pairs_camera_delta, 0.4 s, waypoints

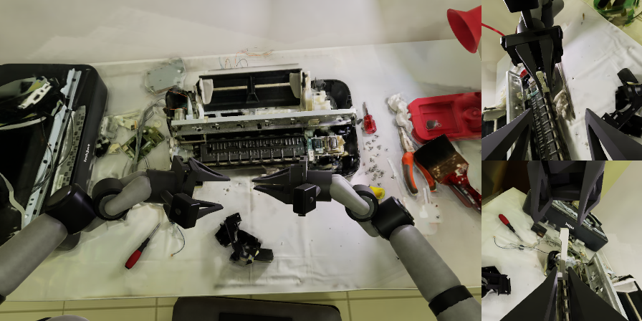R 34 44 759, -98 -2 19, -2 -98 -19, 10. L -38 58 729, 90 12 42, -25 93 26, 53. Camera 888, -6 -36 -93

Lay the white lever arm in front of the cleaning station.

R: position x=+63 y=-22 z=+25 rotation rx=-6.4 ry=+25.0 rz=-2.7 grip=-5 | L: position x=+2 y=+19 z=+35 rotation rx=+6.7 ry=-20.9 rz=+20.9 grip=+1
